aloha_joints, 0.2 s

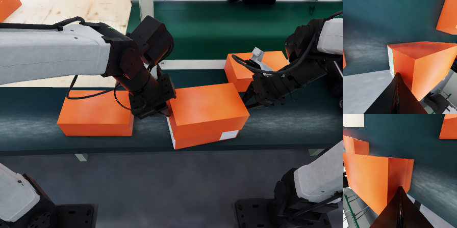R joints -10 91 56 -60 -36 -25, 254 -204 85, 4 60 -80, 23 -79 -57, 0. L joints -43 91 62 -40 15 -57, 230 -9 95, 8 -42 -91, 18 -89 42, 0. Camera -90 0 552, 57 -4 -82, -4 -100 2
[-0.742, 1.590, 1.079, -0.702, 0.254, -0.989, 0.00, -0.179, 1.583, 0.973, -1.051, -0.634, -0.432, 0.00]

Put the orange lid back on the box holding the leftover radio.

[-0.735, 1.595, 1.021, -0.593, 0.310, -0.976, 0.00, -0.154, 1.583, 0.951, -1.016, -0.646, -0.418, 0.00]
